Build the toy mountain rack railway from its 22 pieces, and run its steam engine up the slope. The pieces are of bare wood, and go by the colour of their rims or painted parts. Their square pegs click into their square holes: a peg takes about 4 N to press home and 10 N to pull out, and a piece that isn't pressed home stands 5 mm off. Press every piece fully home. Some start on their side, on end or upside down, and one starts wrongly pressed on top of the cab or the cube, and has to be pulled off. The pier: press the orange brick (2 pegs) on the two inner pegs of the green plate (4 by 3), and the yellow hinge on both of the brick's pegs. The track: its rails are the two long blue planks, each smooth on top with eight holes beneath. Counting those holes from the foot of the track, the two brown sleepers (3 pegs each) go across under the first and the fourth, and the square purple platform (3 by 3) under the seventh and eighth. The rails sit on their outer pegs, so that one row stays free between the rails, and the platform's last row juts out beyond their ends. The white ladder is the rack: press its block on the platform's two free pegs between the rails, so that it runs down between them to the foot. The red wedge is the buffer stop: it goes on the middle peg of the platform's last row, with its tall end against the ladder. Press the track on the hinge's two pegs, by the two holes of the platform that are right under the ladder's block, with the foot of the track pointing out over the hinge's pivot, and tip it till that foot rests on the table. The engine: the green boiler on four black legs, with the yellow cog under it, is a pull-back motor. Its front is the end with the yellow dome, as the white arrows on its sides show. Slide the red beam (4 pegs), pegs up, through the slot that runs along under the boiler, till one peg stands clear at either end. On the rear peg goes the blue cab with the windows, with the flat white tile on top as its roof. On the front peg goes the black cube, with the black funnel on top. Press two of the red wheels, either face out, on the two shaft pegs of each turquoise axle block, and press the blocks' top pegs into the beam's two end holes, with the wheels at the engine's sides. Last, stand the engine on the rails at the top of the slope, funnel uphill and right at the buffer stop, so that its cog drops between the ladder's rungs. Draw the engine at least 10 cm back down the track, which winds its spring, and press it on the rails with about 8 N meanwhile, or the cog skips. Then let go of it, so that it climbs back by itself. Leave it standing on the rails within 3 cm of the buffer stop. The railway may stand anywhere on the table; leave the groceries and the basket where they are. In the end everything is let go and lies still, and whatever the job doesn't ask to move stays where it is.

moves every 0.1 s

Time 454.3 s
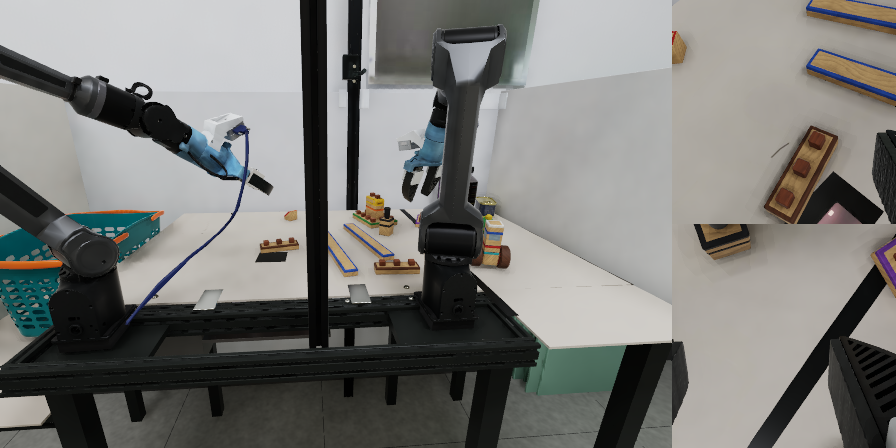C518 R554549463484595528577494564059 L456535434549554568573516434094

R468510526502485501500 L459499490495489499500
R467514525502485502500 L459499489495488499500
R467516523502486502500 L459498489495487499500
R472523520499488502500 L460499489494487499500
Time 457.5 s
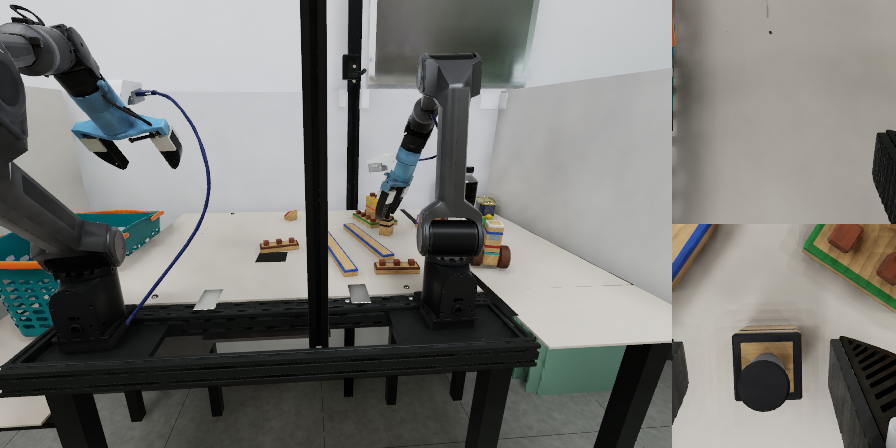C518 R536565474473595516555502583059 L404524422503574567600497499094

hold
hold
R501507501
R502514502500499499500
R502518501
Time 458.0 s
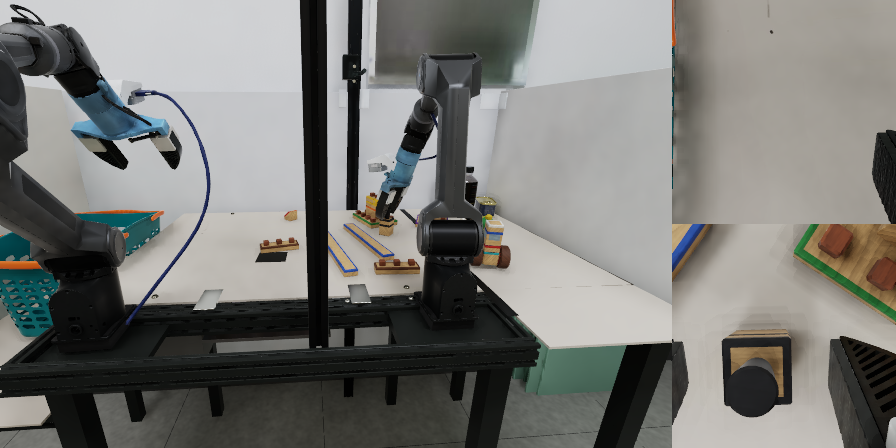C518 R536566475473595518555500584059 L404524422503574567600497499094

R501522498498499499500
R501522496497499499500
R500518495497499499500
R500516495497500500500
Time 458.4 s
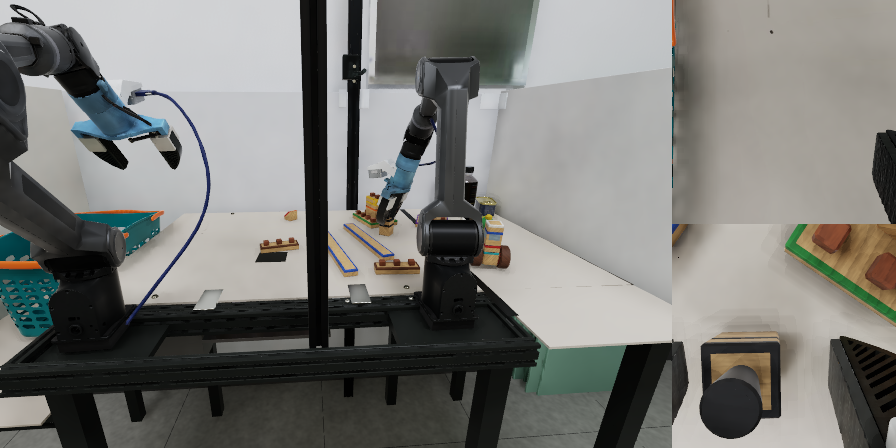C518 R537569476474595518554499584059 L404524422503574567600497499094

R500516494497500500500
R499517493497500500500
R499518493497500500500
R499517494497500500500
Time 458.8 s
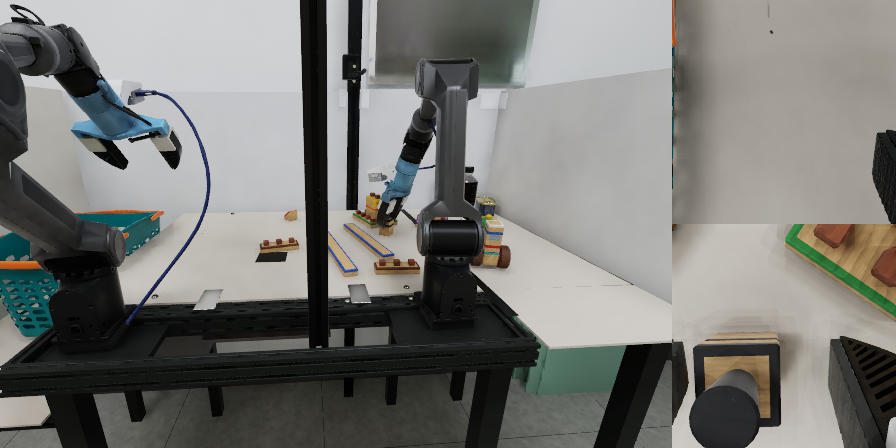C518 R537572476475595518554499584059 L404524422503574567600497499094

R499514494497499500500
R499511494497499500500
R499509493497500500500
R499509493497500500500
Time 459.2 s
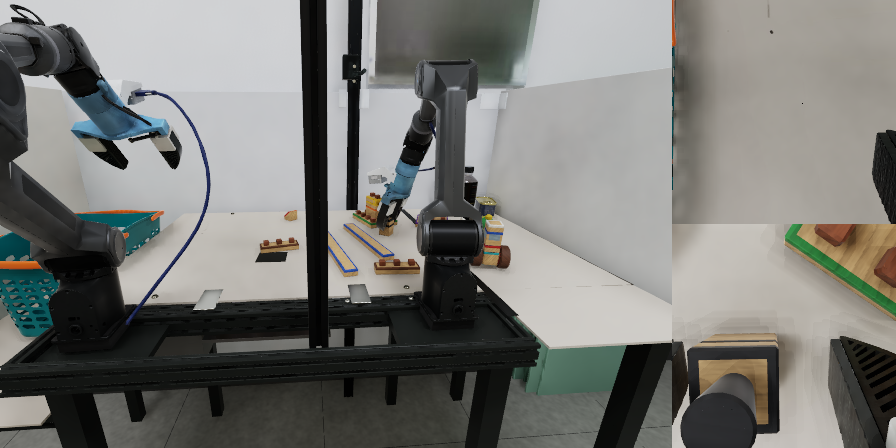C518 R537573476475595518554499584059 L404524422503574567600497499094

R499508493497500500500
R499508493497500500500
R499507494
R499505496
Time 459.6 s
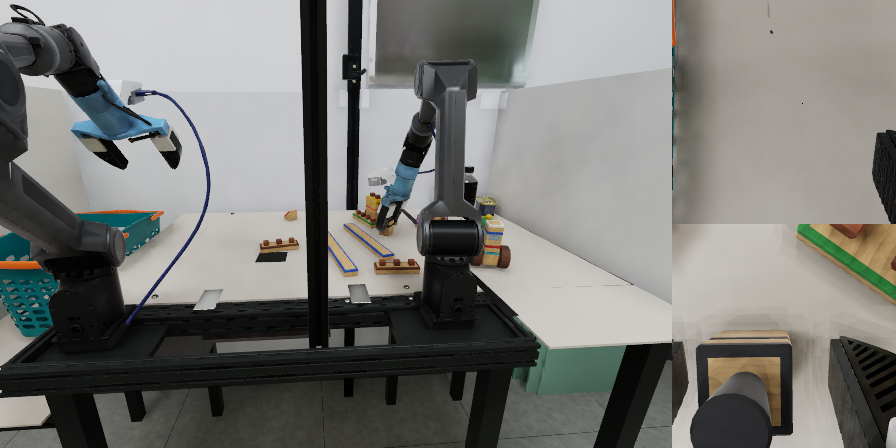C518 R537575475474595516554501584059 L404524422503574567600497499094

R500502498
hold
hold
hold
R500500500500500500460
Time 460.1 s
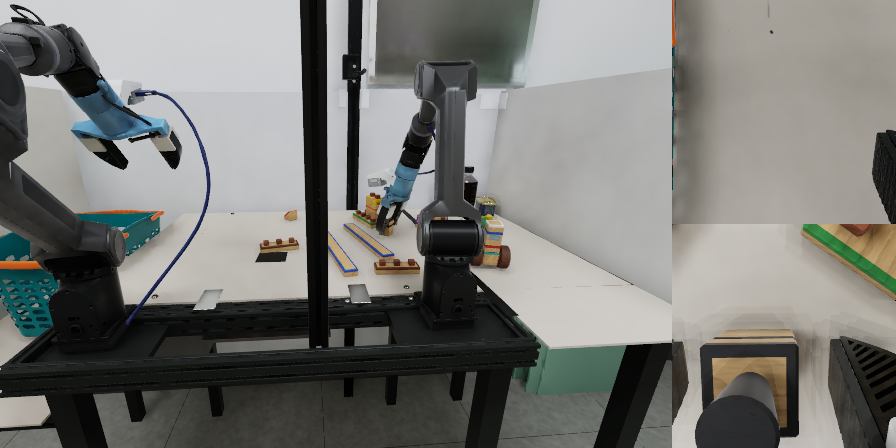C518 R537575474474595515554501584052 L404524422503574567600497499094

R500500500500500500460
R500500500500500500460
R500500500500500500470
R500500500500500500469
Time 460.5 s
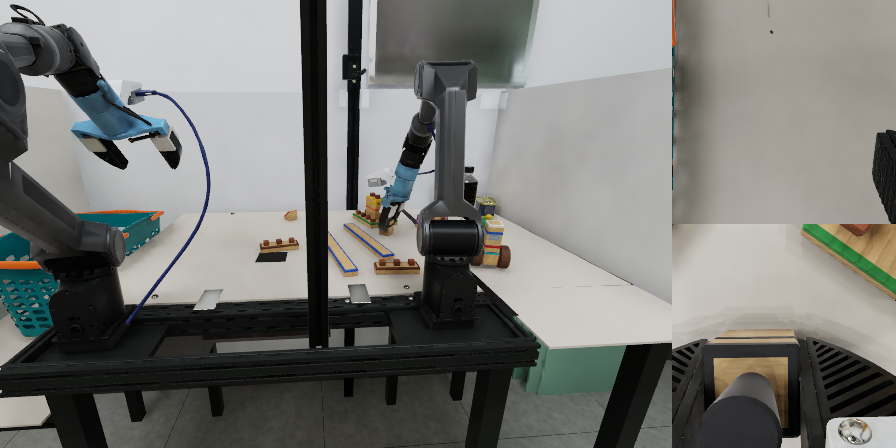C518 R537575474474595515554501584031 L404524422503574567600497499094

R500500500500500500469
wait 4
R508491498500505500490
R515482495501510500490
R525477491501516500490
R536475487501521500490
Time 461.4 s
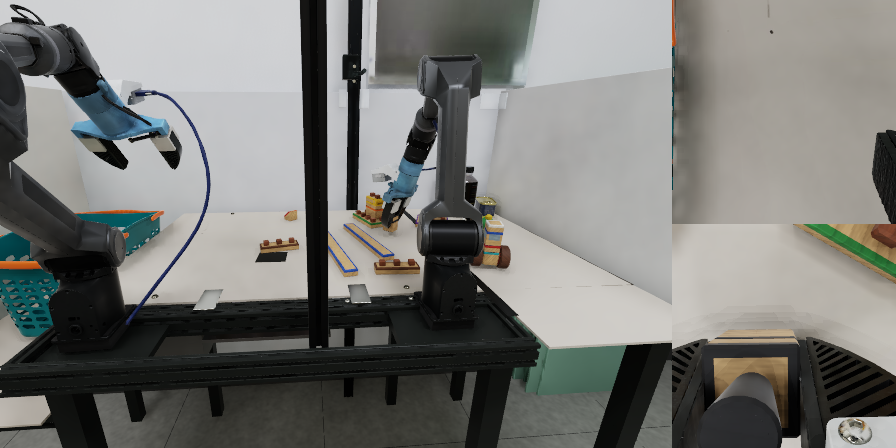C518 R541571473476595519563500578031 L404524422503574567600497499094

R541478484500523501490
R542480482500523501490
R530485486500516500490
R529486485501516500490
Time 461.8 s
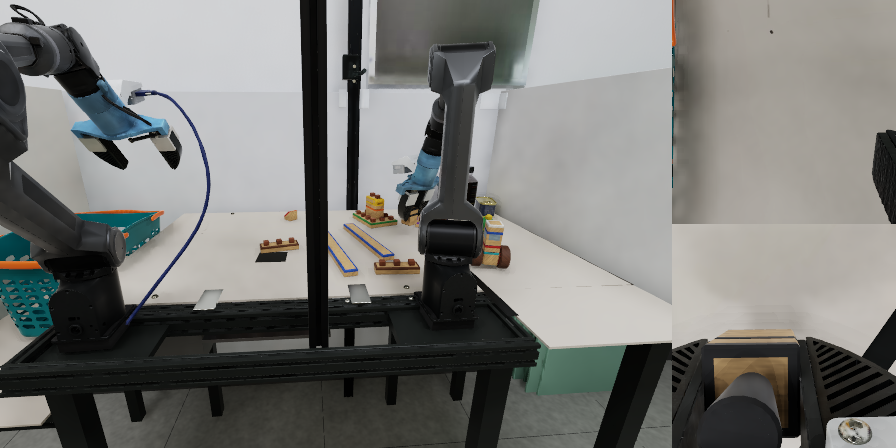C518 R552565469481595525579500561031 L404524422503574567600497499094

R532485483501518500490
R528487486500515500490
R530487485501516500490
R533486482501518500490
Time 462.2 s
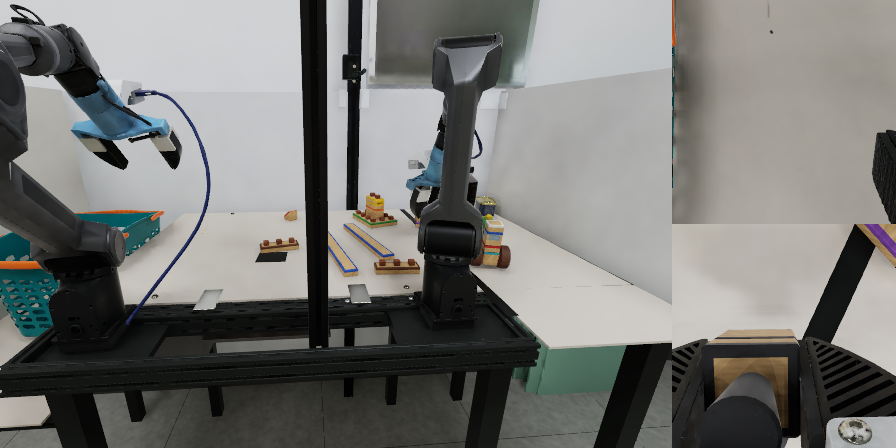C518 R561562465486595529589499545031 L404524422503574567600497499094

R527488485501515500490
R529487484502516500490
R532486482502518500490
R526489485501515500490
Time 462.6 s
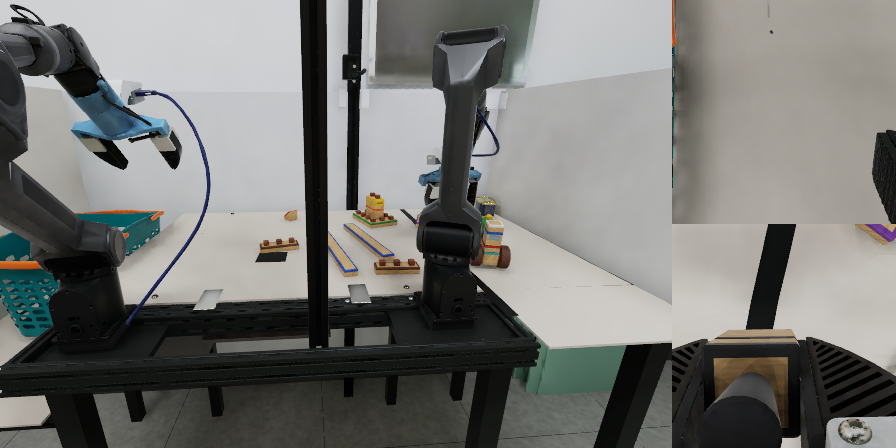C518 R570559461491594533595499530031 L404524422503574567600497499094

R528489484501516500490
R531488481502519500490
R536487478502522500490
R535487478502522500490
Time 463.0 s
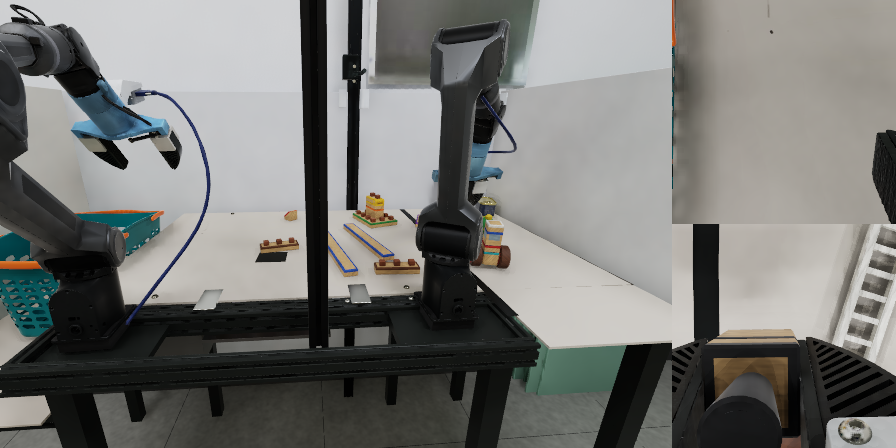C518 R581555455499593536600499507031 L404524422503574567600497499094

R525490484501516500490
R521493486501515501490
R519494486501515501490
R519494486501515501490
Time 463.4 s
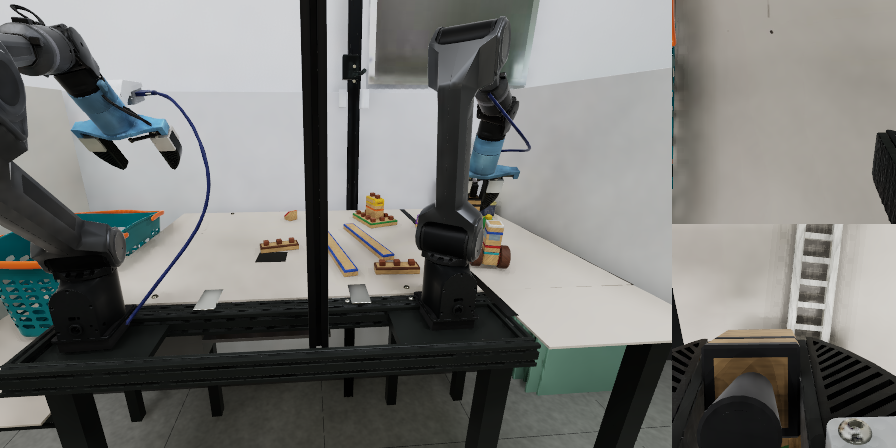C518 R587554451504593537599500489031 L404524422503574567600497499094

R514495490500510501490
R510498490500506500490
R507500490500504500490
R506502490500503500490
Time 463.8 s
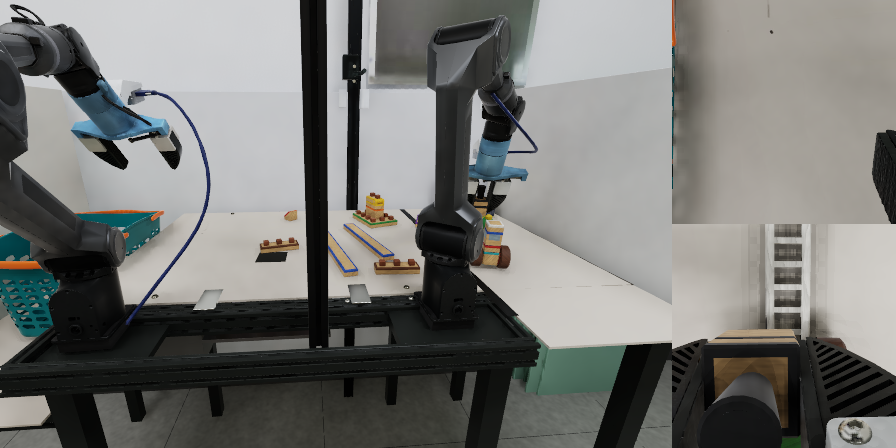C518 R590554448506593536598501481031 L404524422503574567600497499094

R506502491
R506501492501502499490
R506499493
R506498495
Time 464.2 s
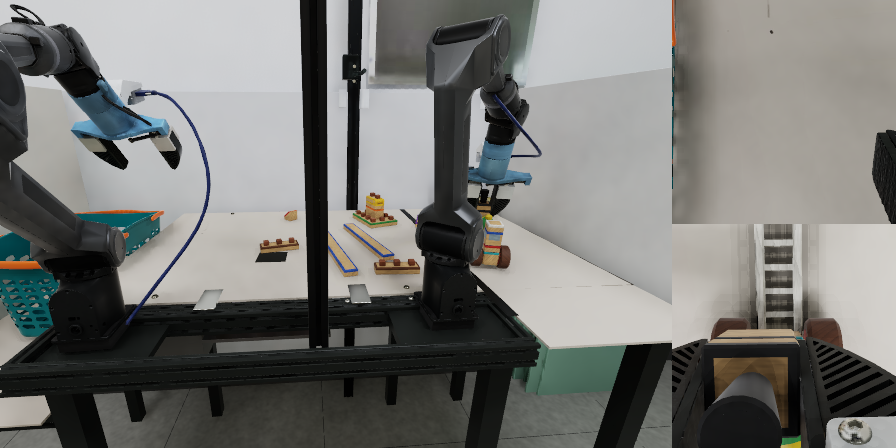C518 R591556445506593535598501480031 L404524422503574567600497499094

R505498497
R503498499
R503497499
R503497499
R502497499
R502497499
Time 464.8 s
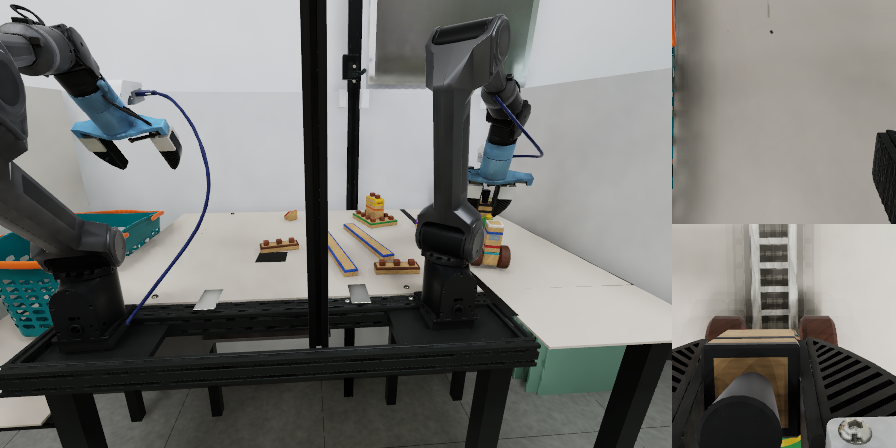C518 R591556445506593536598501480031 L404524422503574567600497499094

R502498499
R502498500
R501498501
R501498501
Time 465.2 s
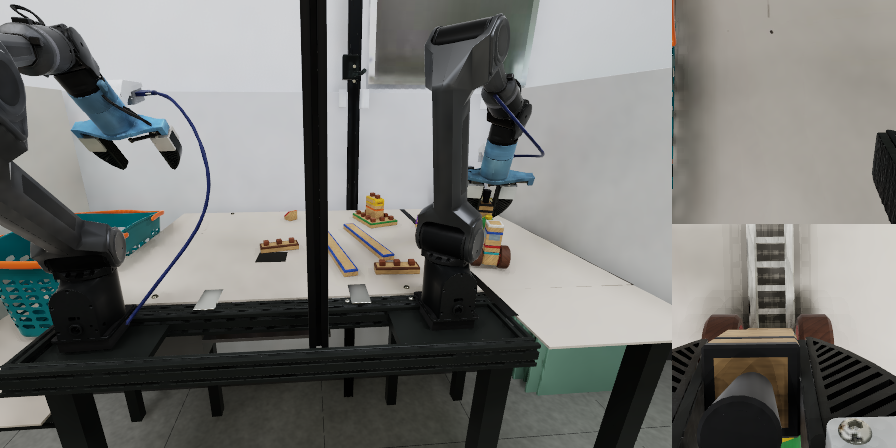C518 R592556444507593536598501479031 L404524422503574567600497499094

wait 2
R500499497
R500498494500501500490
R499499494
R499501495
